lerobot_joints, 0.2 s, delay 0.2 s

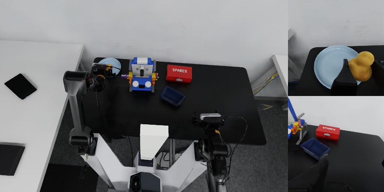R joints -1 -3 3 -3 25 -5, 170 -301 229, 94 -3 -34, 1 -99 14, 100. L joints 1 129 -52 7 -51 -6, 511 278 114, 92 -11 -38, -11 -99 1, 44. Camera -150 14 988, 46 1 -89, 5 -100 2
{"right_j1.pos": -1.0, "right_j2.pos": -2.9, "right_j3.pos": 2.6, "right_j4.pos": -2.6, "right_j5.pos": 25.1, "right_j6.pos": -5.0, "right_grip.pos": 100, "left_j1.pos": 0.7, "left_j2.pos": 128.7, "left_j3.pos": -51.6, "left_j4.pos": 7.0, "left_j5.pos": -51.2, "left_j6.pos": -5.5, "left_grip.pos": 44}

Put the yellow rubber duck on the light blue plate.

{"right_j1.pos": -1.0, "right_j2.pos": -2.9, "right_j3.pos": 2.6, "right_j4.pos": -2.6, "right_j5.pos": 25.1, "right_j6.pos": -5.0, "right_grip.pos": 100, "left_j1.pos": 2.9, "left_j2.pos": 137.0, "left_j3.pos": -63.6, "left_j4.pos": 7.9, "left_j5.pos": -46.2, "left_j6.pos": -6.1, "left_grip.pos": 22}
